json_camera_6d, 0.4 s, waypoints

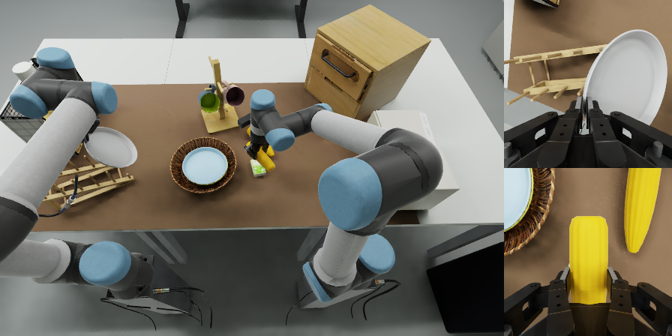R 30 -59 1089, -1 53 85, 80 -50 32, 39. L -567 -103 923, -21 62 75, 92 -14 37, 4. Camera 1022, 1 -52 -85
{"right": {"position": [0.030, -0.059, 1.089], "rotation": [-0.599, -0.685, 0.415, 0.801, -0.505, 0.323], "gripper": 0.039}, "left": {"position": [-0.567, -0.103, 0.923], "rotation": [-0.339, -0.770, 0.541, 0.917, -0.142, 0.372], "gripper": 0.004}}

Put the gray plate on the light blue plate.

{"right": {"position": [0.030, -0.059, 1.089], "rotation": [-0.599, -0.685, 0.414, 0.801, -0.505, 0.323], "gripper": 0.000}, "left": {"position": [-0.451, -0.109, 1.023], "rotation": [-0.238, -0.824, 0.515, 0.959, -0.284, -0.012], "gripper": 0.000}}
